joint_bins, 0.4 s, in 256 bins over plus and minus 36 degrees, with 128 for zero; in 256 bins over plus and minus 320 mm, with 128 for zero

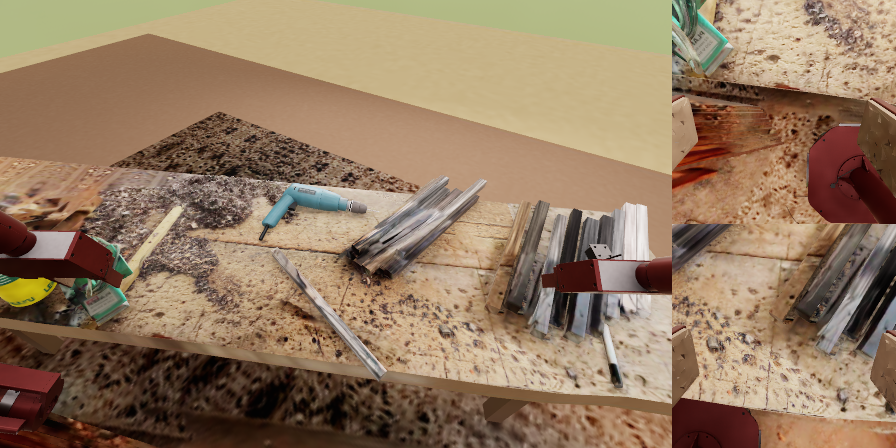R joints 142 -65 -83 -117 31 132 9, 451 -413 264, 53 1 -85, -2 -100 -2, 74. L joints 28 77 -68 -109 -37 139 -39, 447 417 270, 28 0 -96, -1 -100 0, 74. Base. Camera 129 0 728, 70 0 -71, 0 -100 1

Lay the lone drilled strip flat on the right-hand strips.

128 128 128 128 128 128 128 255 128 128 128 128 128 128 128 255 136 129 134
